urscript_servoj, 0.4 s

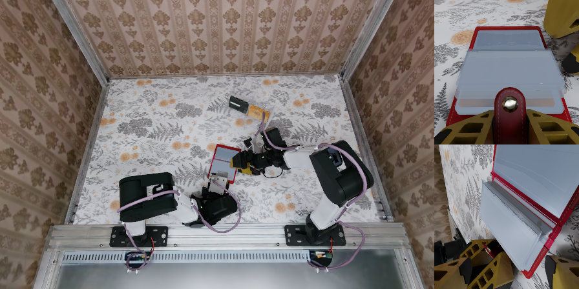R joints 26 97 38 3 -49 38, 243 -49 43, -1 83 -55, 6 -55 -83, 61. L joints -78 106 30 29 -56 -39, 200 19 18, 89 -20 -42, -24 -97 -4, 21. Camera -166 -1 954, 49 3 -87, 0 -100 -3
servoj([0.4512, 1.6990, 0.6700, 0.0443, -0.8528, 0.6615]) # right
rq_move(90) # right
servoj([-1.3616, 1.8519, 0.5192, 0.5042, -0.9727, -0.6880]) # left
rq_move(199) # left

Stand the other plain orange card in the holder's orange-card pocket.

servoj([0.4528, 1.7004, 0.6641, 0.0496, -0.8702, 0.6545]) # right
rq_move(91) # right
rq_move(255) # left
